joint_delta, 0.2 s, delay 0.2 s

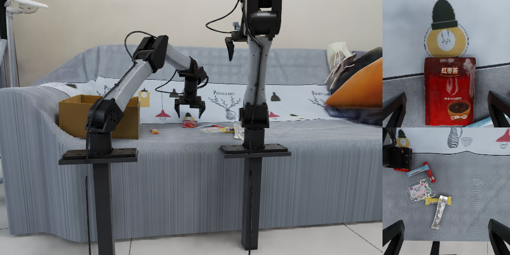R joints -12 77 99 -85 -5 -12, 272 -275 306, 46 -1 -89, 1 -100 2, 98. L joints -39 140 123 -50 -16 -29, 468 -90 52, 46 -2 -89, -10 -99 -4, 93. Camera -790 80 226, 97 -14 -18, -14 -99 0

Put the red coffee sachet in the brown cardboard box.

L500502454556509514501
